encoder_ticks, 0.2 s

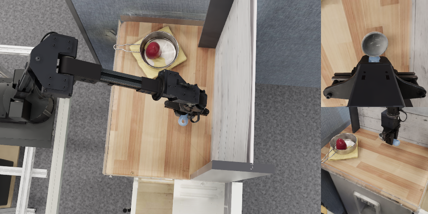R joints 2 26 4 4 62 -83, 367 4 47, -1 0 -100, 99 -14 -1, 19. Camera 325 -188 959, -2 22 -98, 100 8 0
2066,2348,2089,2091,2749,1103,19

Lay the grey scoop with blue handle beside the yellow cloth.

2066,2338,2092,2087,2746,1108,8
